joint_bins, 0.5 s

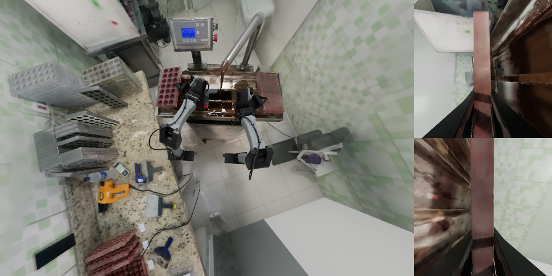R joints 11 87 66 -23 70 -52, 375 -317 266, 42 -88 -24, 18 -17 97, 25. L joints -22 106 88 -35 -72 35, 450 222 263, 52 82 -24, -8 -24 -97, 24. Camera 42 -7 957, 12 4 -99, 6 -100 -3

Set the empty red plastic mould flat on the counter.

131 126 125 147 134 103 0 126 127 127 139 121 142 0
